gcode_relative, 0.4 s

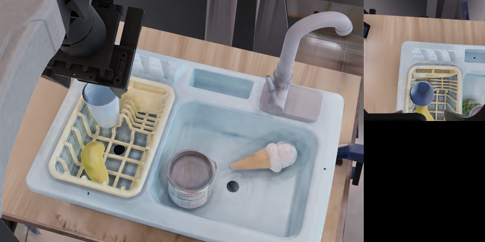R 393 49 168, 41 3 -91, 7 -100 0, 68. Camera 35 -179 748, 50 15 -85, 29 -96 0

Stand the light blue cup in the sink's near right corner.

G91 G1 X10.9 Y2.7 Z-33.1 A-0.1 B0.7 C0.2 S68.3
